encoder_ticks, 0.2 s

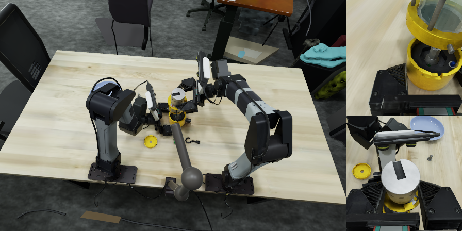R joints 16 90 67 -41 -59 -70, 289 2 195, -2 89 -46, 98 9 15, 56. L joints -19 113 22 60 48 24, 290 2 21, 31 -89 -34, -94 -33 0, 84. Camera -170 -8 846, 50 3 -87, 9 -100 2
2226,3077,2812,1583,1379,1255,56,1834,3332,2303,2731,2595,2320,84

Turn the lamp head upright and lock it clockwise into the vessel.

2217,3077,2788,1583,1379,1260,15,1834,3332,2303,2731,2595,2320,76
